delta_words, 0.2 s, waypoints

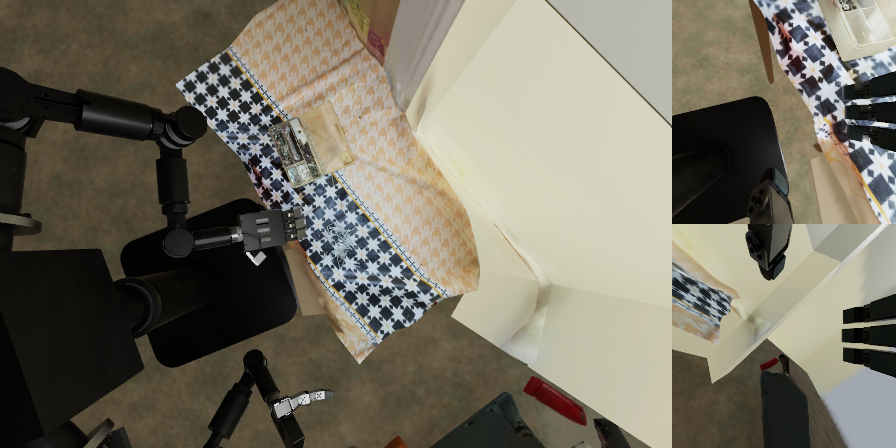R -2 1005 -467, 86 39 34, -38 3 93, 114, tips -112 -40 144, -161 -174 131, -136 -196 131, -109 -214 123. L -211 1156 2, -42 91 -2, 60 29 74, 114, tips -111 42 144, -160 172 123, -135 195 124, -106 212 122. Camera 1200, 0 100 4, 100 0 0

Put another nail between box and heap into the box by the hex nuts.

R right 0 tipaway 0i501501500m501501500r500500500 L left 2 down 4 tipaway 0t500500500i500500497m500499498r500501500
